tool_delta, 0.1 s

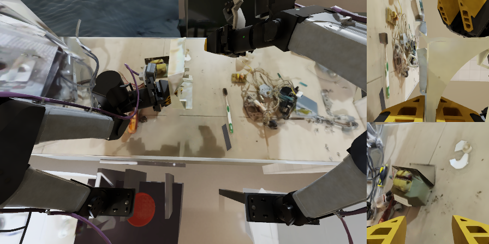R 82 371 390, -68 61 40, 73 56 39, 39. L -23 402 258, 95 7 31, 8 -100 -3, 5. Camera 548, -2 93 36, 100 2 0

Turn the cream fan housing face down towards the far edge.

R473452428517500529499 L500500500500500500495
